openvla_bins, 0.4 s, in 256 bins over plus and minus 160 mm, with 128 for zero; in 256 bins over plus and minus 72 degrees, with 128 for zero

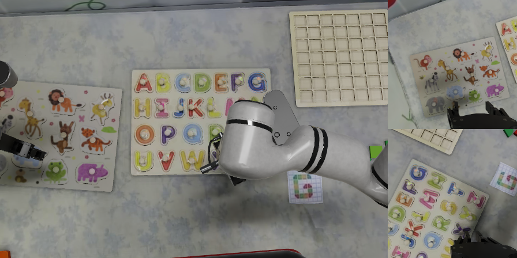R 65 71 818, 0 20 98, 43 88 -18, 19. L -312 36 748, 0 20 98, 95 29 -6, 63. Camera 867, 0 -20 -98

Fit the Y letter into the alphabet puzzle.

128 126 115 128 128 128 236 128 128 128 128 128 128 255
